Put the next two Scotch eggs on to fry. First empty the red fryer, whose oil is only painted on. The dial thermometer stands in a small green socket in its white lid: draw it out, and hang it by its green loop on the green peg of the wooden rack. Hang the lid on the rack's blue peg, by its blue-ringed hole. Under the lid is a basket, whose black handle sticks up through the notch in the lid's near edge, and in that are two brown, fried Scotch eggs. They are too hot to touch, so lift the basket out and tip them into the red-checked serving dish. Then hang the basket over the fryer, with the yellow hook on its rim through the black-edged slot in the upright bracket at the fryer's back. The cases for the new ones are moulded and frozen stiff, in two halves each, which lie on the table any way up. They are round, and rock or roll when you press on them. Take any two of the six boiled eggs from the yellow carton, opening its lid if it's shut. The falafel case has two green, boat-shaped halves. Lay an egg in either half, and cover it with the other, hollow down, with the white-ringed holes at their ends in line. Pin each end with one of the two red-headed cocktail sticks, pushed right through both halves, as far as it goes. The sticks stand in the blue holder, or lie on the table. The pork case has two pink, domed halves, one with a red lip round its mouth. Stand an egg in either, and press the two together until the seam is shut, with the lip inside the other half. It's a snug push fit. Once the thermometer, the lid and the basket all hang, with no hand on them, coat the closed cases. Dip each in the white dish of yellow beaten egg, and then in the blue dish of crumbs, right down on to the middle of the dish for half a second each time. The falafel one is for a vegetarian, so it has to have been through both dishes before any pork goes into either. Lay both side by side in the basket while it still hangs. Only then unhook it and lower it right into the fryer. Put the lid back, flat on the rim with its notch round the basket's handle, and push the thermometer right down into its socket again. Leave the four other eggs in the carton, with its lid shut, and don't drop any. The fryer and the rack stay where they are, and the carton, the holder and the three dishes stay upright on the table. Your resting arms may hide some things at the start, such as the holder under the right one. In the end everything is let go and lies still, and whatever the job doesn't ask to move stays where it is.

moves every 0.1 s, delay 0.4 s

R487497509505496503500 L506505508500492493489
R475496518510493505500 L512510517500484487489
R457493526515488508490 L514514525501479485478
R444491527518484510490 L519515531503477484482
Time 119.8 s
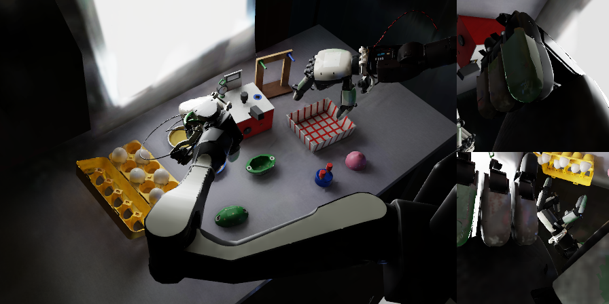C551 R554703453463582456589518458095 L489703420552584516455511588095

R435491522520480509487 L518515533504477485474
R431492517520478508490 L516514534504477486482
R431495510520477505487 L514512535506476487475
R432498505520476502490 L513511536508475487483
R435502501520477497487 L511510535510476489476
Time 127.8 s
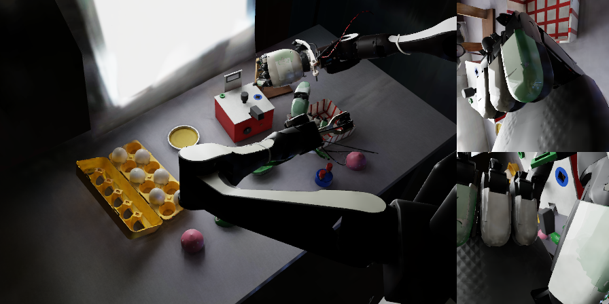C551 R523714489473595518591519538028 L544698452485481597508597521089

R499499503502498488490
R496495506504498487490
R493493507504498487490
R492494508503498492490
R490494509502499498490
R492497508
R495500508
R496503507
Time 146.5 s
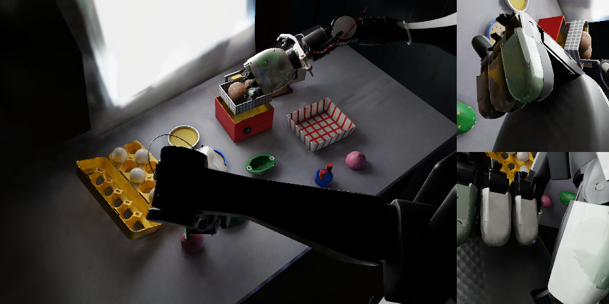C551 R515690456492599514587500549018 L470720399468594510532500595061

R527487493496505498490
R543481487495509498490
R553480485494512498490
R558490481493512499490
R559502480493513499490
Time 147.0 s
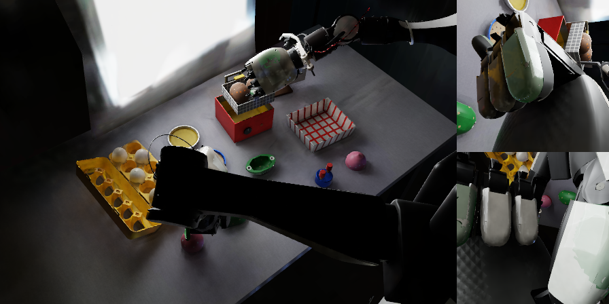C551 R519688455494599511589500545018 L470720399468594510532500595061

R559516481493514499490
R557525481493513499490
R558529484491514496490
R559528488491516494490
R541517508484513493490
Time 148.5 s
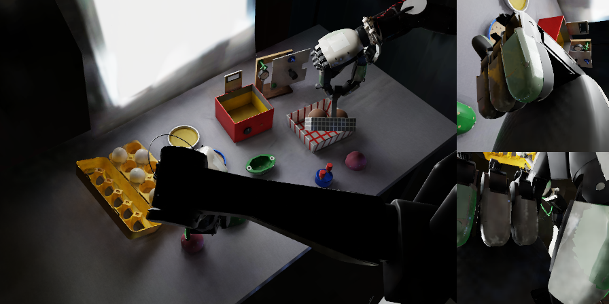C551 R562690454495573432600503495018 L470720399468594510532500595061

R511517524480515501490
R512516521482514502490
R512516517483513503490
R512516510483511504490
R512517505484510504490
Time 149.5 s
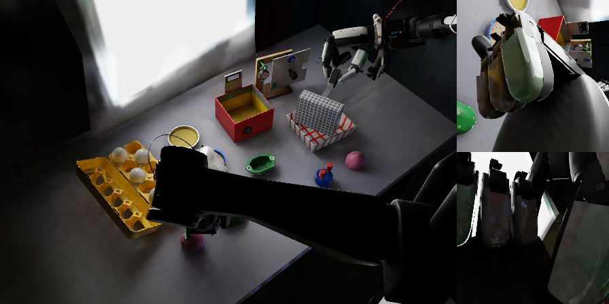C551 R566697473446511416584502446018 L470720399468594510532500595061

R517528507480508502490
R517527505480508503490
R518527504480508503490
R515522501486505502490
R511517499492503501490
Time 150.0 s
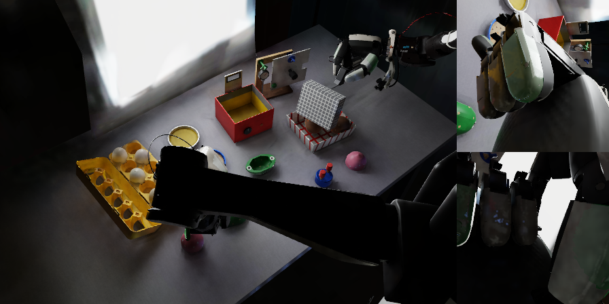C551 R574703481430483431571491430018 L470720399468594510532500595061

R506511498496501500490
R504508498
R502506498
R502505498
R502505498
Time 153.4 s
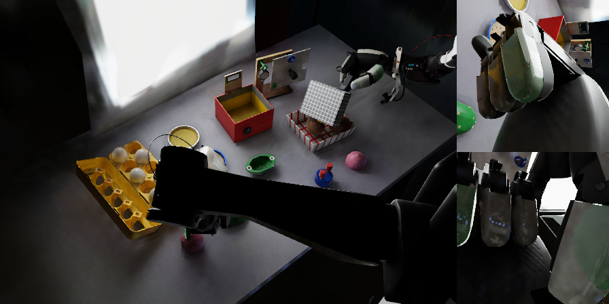C551 R578710480424472441565477427018 L470720399468594510532500595061

R487457499509502492490
R489461500507502495490
R491467500506503496490
R491472500505503497490
R491475498504502499490
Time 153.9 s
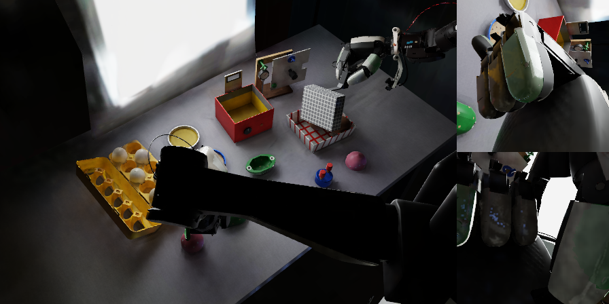C551 R573699476423505437560472425018 L470720399468594510532500595061

R491476498503501500490
R492480494501499500490
R492482493502498501490
R491484495502499501490
R491485497503499501490
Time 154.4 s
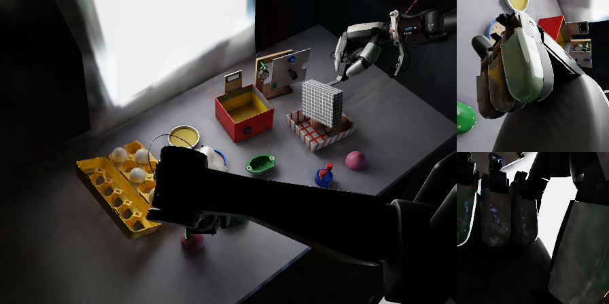C551 R571692474425519437557472423018 L470720399468594510532500595061

R489485500505499501490
R487484500506499502490
R483485497509495502490
R481486493510492500490
R474487487515484500490
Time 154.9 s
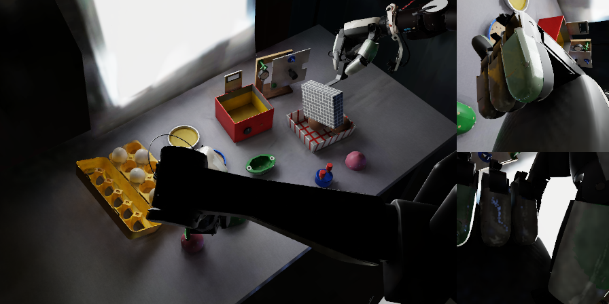C551 R569688472428528436558473423018 L470720399468594510532500595061

R465487480518477501490
R461486478519476501490
R462485479520476501490
R464485482521476501490
R467487485522477500490
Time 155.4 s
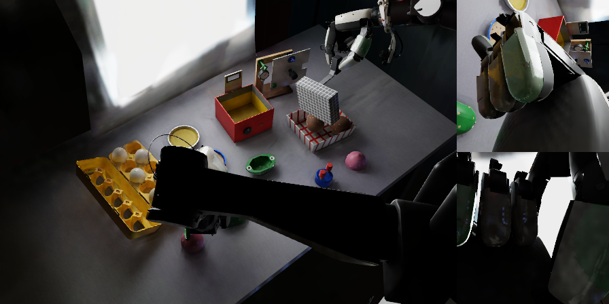C551 R562685472442549435571490430018 L470720399468594510532500595061

R468490486522478499490
R469492487522478498490
R469496487522478498490
R469500487522478498490
R469506486522478497490
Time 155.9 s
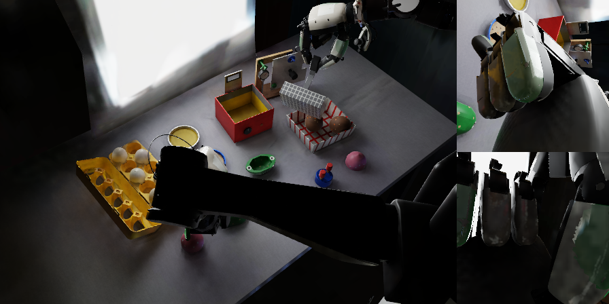C551 R547681468469578445592511462018 L470720399468594510532500595061

R468510484521478496490
R467516480521477496490
R466519478520476497490
R466522475519476498490
R466523472518477498490
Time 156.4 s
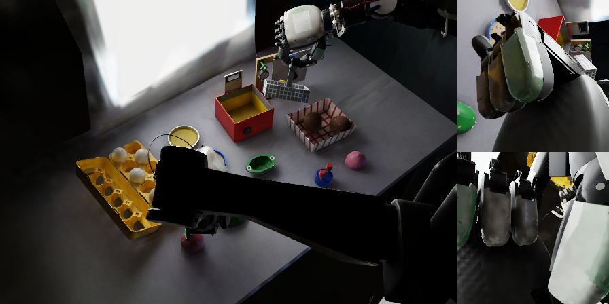C551 R534682467488597480599513503018 L470720399468594510532500595061

R473520474512482498490
R479515477508486499490
R489509486503492500490
R497504493
R500501498
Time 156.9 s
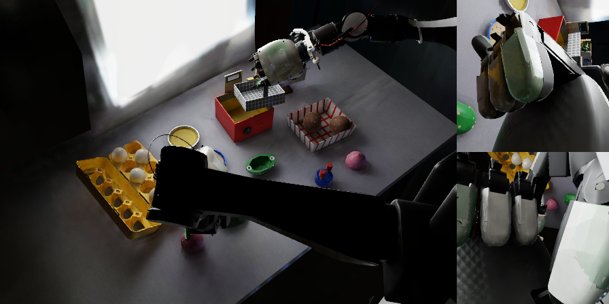C551 R519691458493599514590501544018 L470720399468594510532500595061

hold
hold
hold
hold
hold
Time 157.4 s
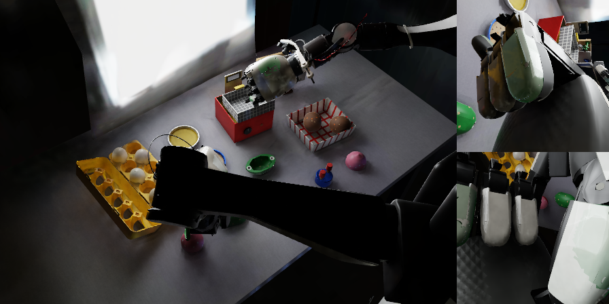C551 R515693455491598517586499550018 L470720399468594510532500595061

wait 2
R499500503505499503490
R498500506511497506490
R499501509509498505490
R500503508504499502490
R497502510
R495501510
R496505506
R498508499501500501490
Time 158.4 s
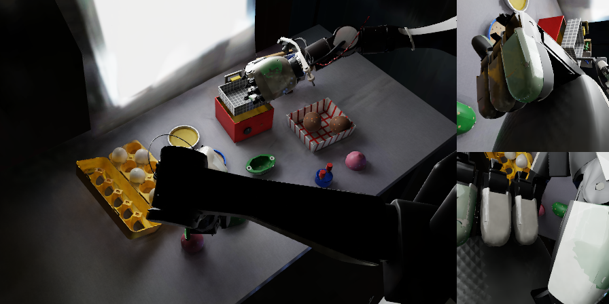C551 R514693457484595527585499553018 L470720399468594510532500595061

R499507497
R500504498
hold
hold
hold
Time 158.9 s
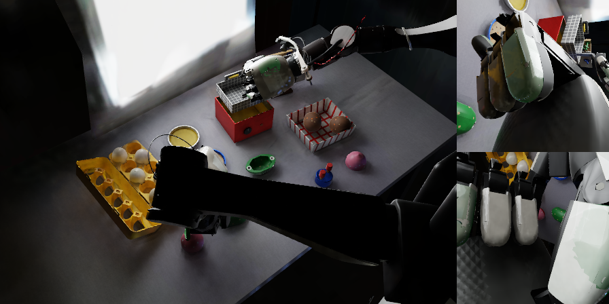C551 R513695461484595528585500552018 L470720399468594510532500595061

R500502498502499501490
R500503497504499502490
R501505497504500502490
R502505497504500502490
R503505498503500501490
R503506499
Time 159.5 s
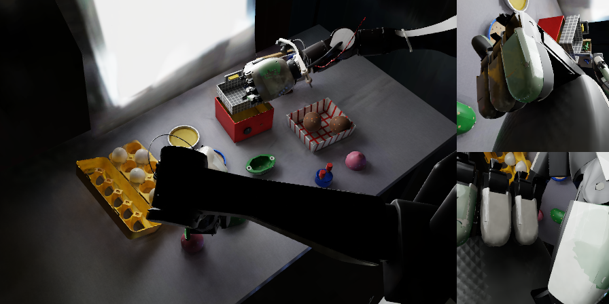C551 R513695460482594530585499553017 L470720399468594510532500595061

R502504500
R502502501
hold
hold
L496512502
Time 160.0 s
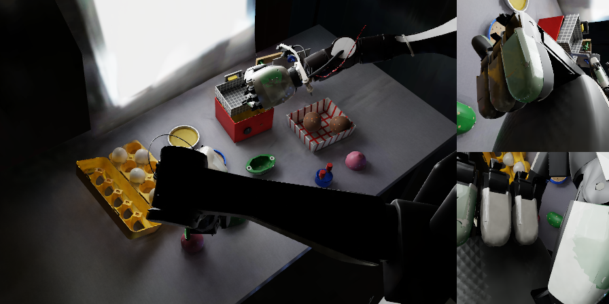C551 R513697459480592534585499553017 L470720399468594510532500595061

L493524504
L492529504499501499500
L495530504
R500501500500500501533 L496518503500501499460
R500501499500500501533 L499508501500500499460
R500501500500500500523 L501502500500500500460
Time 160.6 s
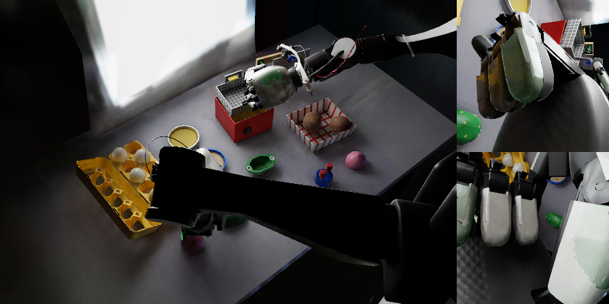C551 R513697459480592534585499553017 L466726399468594510532501595061

R500500500500500499515 L501501500500500500471
R500500500500500500510 L502501500500500500471
R499500499500500500507 L501501500500500500471
R500501499499500500506
R500500499500500500505
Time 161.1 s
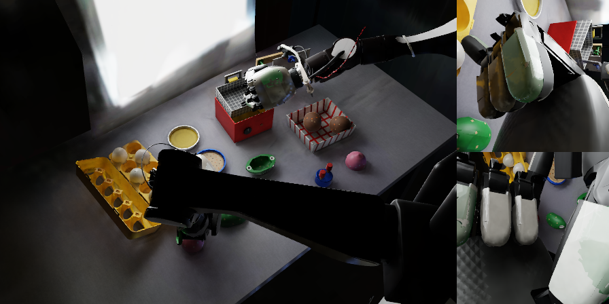C551 R514698459480592535585498553036 L465730400468594511533500595034

R500500499500500500505
L501492500
L501483500
L500475499
L499468499
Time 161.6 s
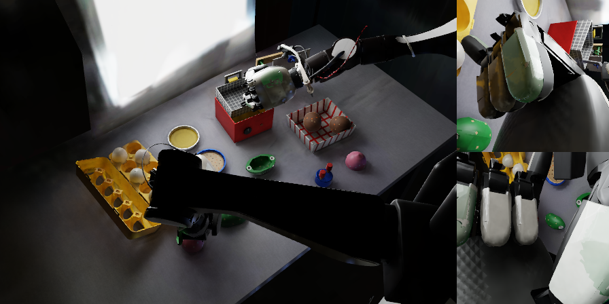C551 R513697459480591535585498553039 L465730401468594510533501595034

L498477500
L497488500
L498497499
hold
hold
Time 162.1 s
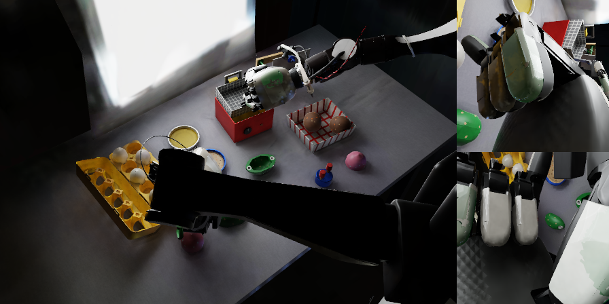C551 R513697459480591535585498553039 L466721401469594510533500595034

hold
R503488495 L511499506501496491490
R506476489499501500500 L522498512501492482490
R510474479492506505500 L531496517502489477490
R514480472484511509500 L534496519503488474490
R522496473479517507500 L536498520503488473490
R527507478479521505500 L534499520502488474490
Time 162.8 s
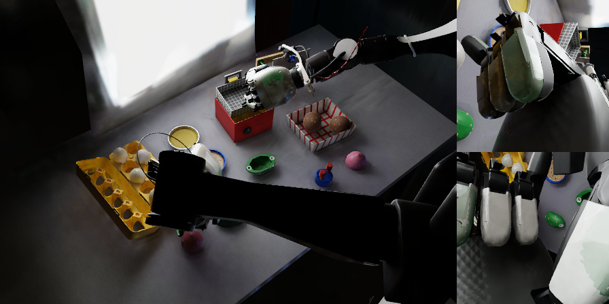C551 R515695457481592534586498552040 L469721402480598508527497596034

R529511481479523504500 L536502521502488473490
R530512480478522504500 L535504521503488472490
R532516481479522502496 L536507521503488472490
R534519483480523500500 L535509521502488473490
R537526482479524497500 L535511522502488473490
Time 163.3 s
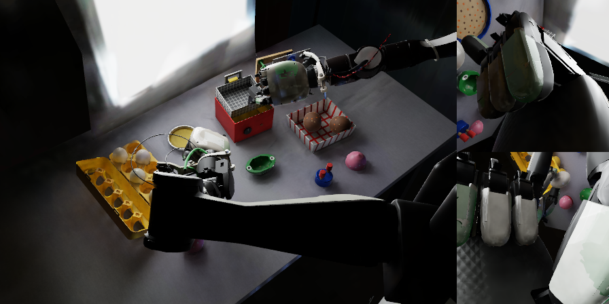C551 R524692445476597507595522521040 L484719411522597514499486599034

R537530481479523496500 L536513522503488473490
R536533479479523497500 L536514521503488473490
R535535478480523498500 L536516520502488474490
R534533477480523499500 L530515515501491480490
R532531476480523501500 L524512512501494484490
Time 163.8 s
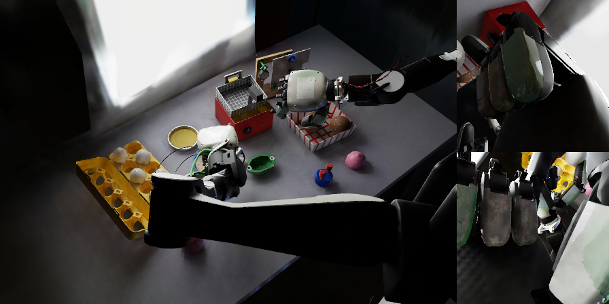C551 R539703435472594479594522473040 L501723421561574527470490595034

R530524478481523503500 L513507507501497492490
R529520479482522505500 L504504503
R523513484487517504500
R519509489492513503500
R510505493496507502500 L498501500
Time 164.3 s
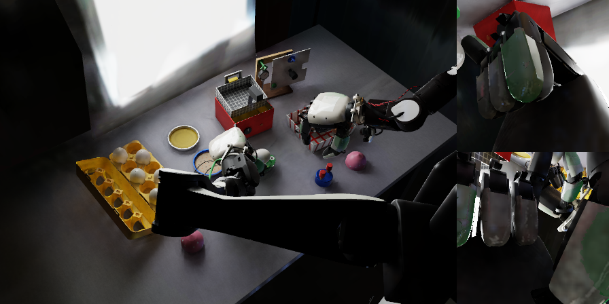C551 R553716425455579460572506431040 L514728427577550539455500589034

R504503496
R501502497
hold
hold
hold
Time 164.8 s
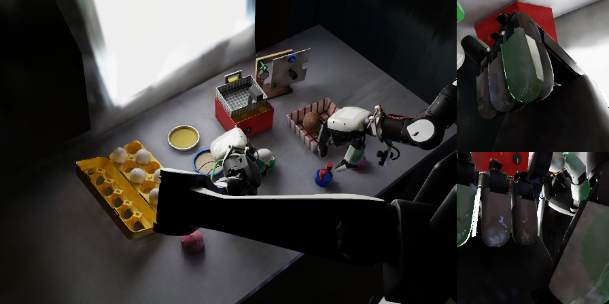C551 R560720420442570460557500418040 L514729427577550539455500589034

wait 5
L500504500
L499508500500500498490
L499511499
L499511499
L500507499
L501503500
L501502499
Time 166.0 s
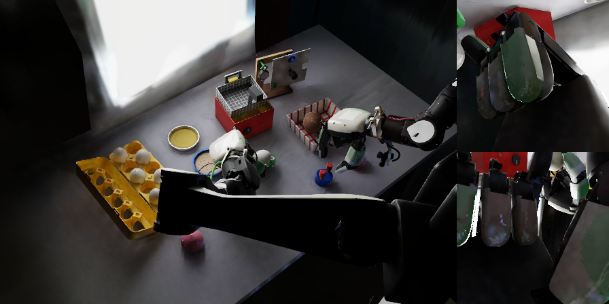C551 R560720420442570460557500418039 L513731427578549540454500589034

L501502499
L501502499
L501502499
L501502498
L501502498
L501502499
L501502499
L500502499
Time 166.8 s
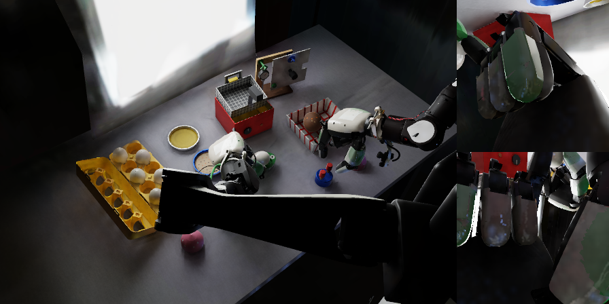C551 R560720420442570460557500418039 L513732428577548541454499589034

L500502499
L501502498
L501502498
L501502498
L501502498
L501502498
L501501499
L501501499
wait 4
R497507499
R493514497
R490520493
R490523493
R491520493
R492517493
R495510496500500500462 L500501499500500499527
R498505498500500499462 L500501499500500499527
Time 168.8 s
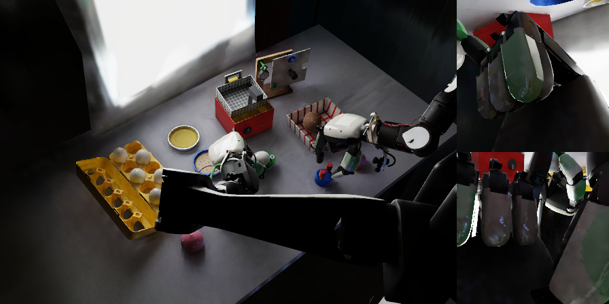C551 R557725418441570459557500418039 L513732428577549541454499589034

R500501501500500499478 L500501499500500499522
R499500502500500500493 L501500500500500500513
R500500502501500500493 L499497503501499500509
R500500502501500500493 L499496504502499499507
R500500502 L499495504502500499505
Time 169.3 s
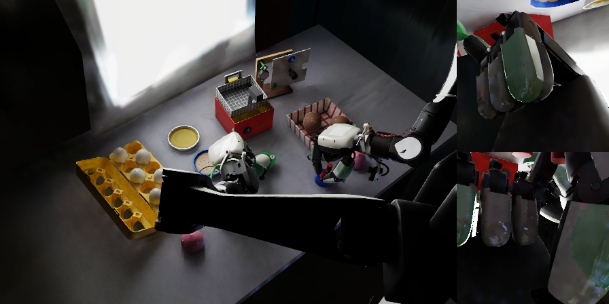C551 R555729416442570459557499418012 L513733427578549539454501589045

L499495504502500499505
L499495504502499500505
R500490502 L498495504
R500480501 L498494504
R499475502 L498494505
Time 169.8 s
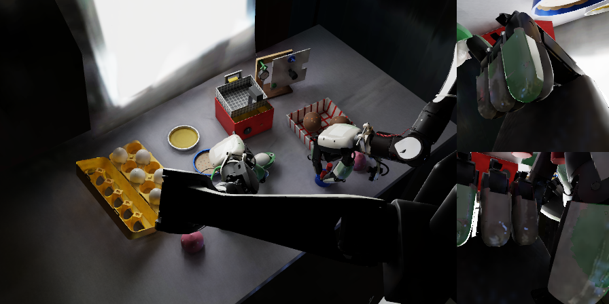C551 R555729416442570459558499418012 L513734426578549539455502589049

R498475502 L498494505
R499485503 L498494505
R500493502 L498494505
R501498502 L498494505
L498496503
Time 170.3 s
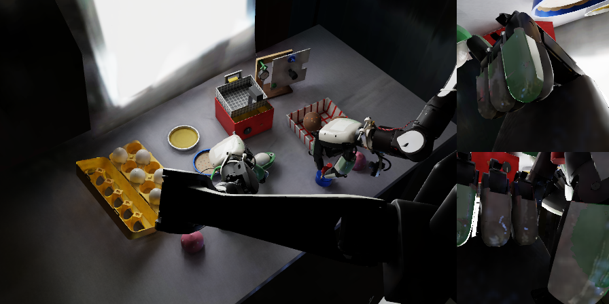C551 R555723416442571459557500418012 L513734426578550538455502589050

L498497502
L499498501
L499499501
L499499501
L499499501
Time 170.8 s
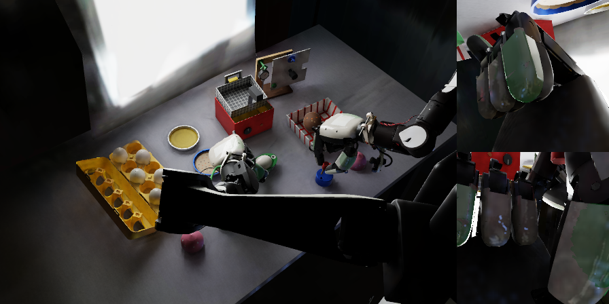C551 R555721417442571460557500418012 L513733427578549539454501589050

L499498501
L499498501
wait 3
R487500495500496500493 L491489496
R474501489500492500493 L484479491
R455500479499488501493 L477477475498498503509
R444500474499485501493 L472479463496496505509
R437499469498483502493 L475485449494495507516
R435498467498482502493 L477490441492494508515
R435498467498482501493 L479491437492494509520
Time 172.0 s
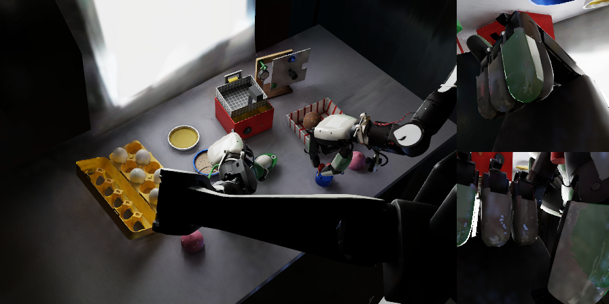C551 R549722414448573456564499423012 L510728424578548540454501589051

R436498467498483501493 L479491437492494509517
R440499469498484501493 L480491440492494509520
R444500471499485501493 L481491442492494509517
R461508479499490501493 L483492448493495508518
R476514486499494501493 L484493452493495508514
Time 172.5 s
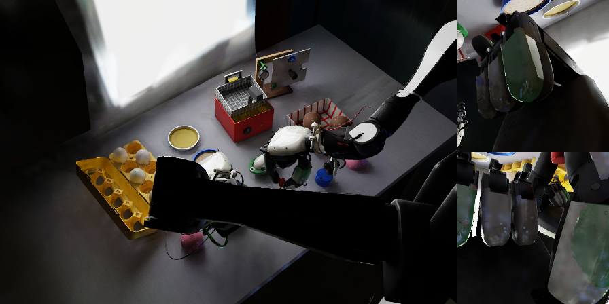C551 R522722402463573442582497443012 L500723397568562540446506584067

R490513492 L488495464495497506513
R498508497 L492496473496498504510
R499503499 L496498486498499503508
R499502499 L498499495499500501506
L500499499500500500505
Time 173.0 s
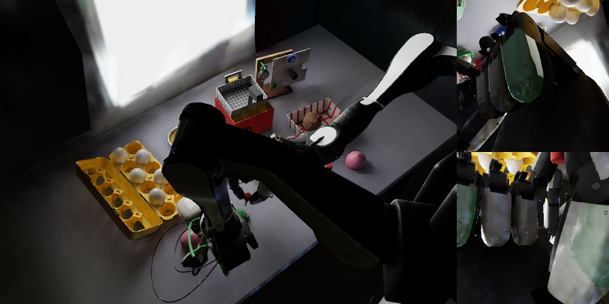C551 R506725394472572437590498457012 L492721373556573538437508578085

L499499499500500500505
L499500499500500500505
hold
hold
hold
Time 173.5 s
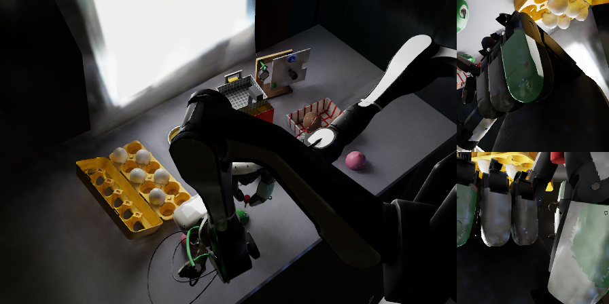C551 R506725394472572437590497457012 L492720370555575538437508577088

hold
R502501496497500497493
R503502492494500494493
R500500494496500497493
R497497499
R498498501
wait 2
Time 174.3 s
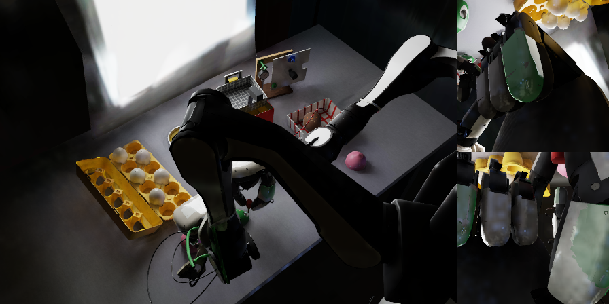C551 R507727392476570432590489457012 L492720370555575537437508577089

R499502502
R499505502500500499493
R500506501
R500506500
R501507500
R502508500
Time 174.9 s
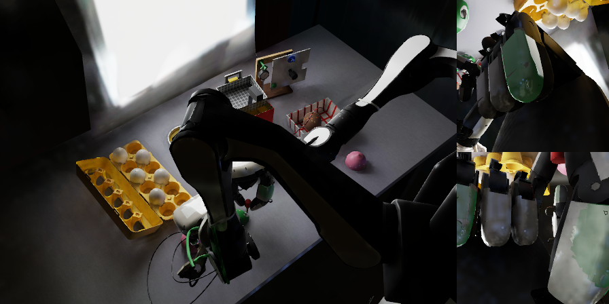C551 R506727392475570433590491457012 L492720370555575537437508577089

R503508500500500499493
R503508500
R501505500
R501503500
R501503500
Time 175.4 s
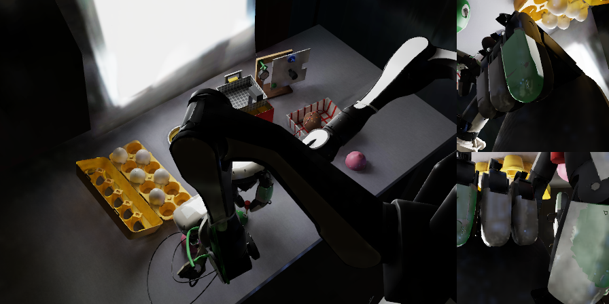C551 R507730393476570433590490457012 L492720370555575537437508577089

R502503500
R502503501
R502503500
R502503501
R502503501
R502503501
R502503501
R502503500
R502503500
R501502500
R502502500
R502502500
R501502500
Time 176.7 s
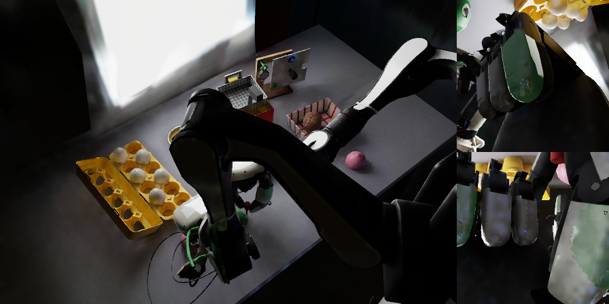C551 R506730393475570433590491457012 L492720370555575537437508577089

R501502500
R502502500
R502502500
R502502500
R502502500
R502502500
R501502500
R501502500
R501502500
R501492500
R501482500
R497483495500500502493
R490487492500499505493
R491492493500499504493
R495494495
R496494497
R496495499
